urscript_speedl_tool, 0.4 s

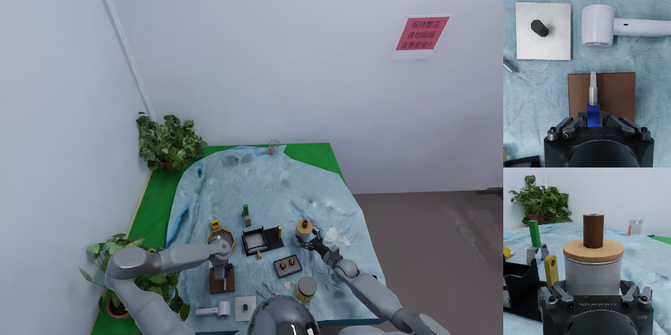R 242 1231 636, -52 27 81, 84 2 54, 82. L -161 1284 429, 0 100 0, -100 0 -7, 20. Camera 1345, -2 75 67, 100 2 0

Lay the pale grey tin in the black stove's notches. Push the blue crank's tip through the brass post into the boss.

speedl(in_tool([0.093, -0.079, -0.002, -0.25, -0.28, 0.92]), a=5) # right
rq_move(154) # right
speedl(in_tool([0.027, -0.199, 0.022, 0.00, -0.02, 1.16]), a=5) # left
rq_move(255) # left
